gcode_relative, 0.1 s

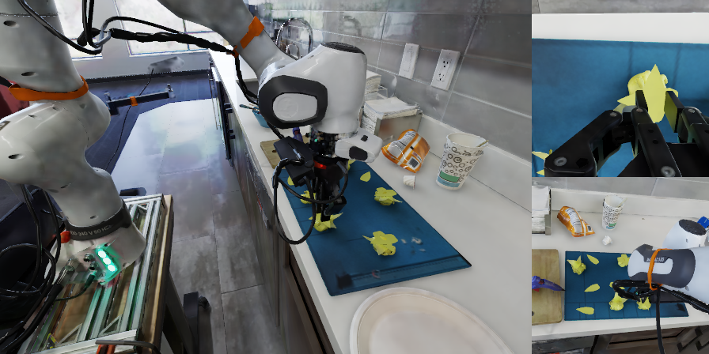R 504 -120 49, 0 1 -100, 2 100 1, 24. Camera 289 -535 451, 17 82 -55, 97 -22 -4

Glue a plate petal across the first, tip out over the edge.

G91 G1 X0.3 Y0.3 Z0.2 A0.0 B0.0 C0.0 S0.3
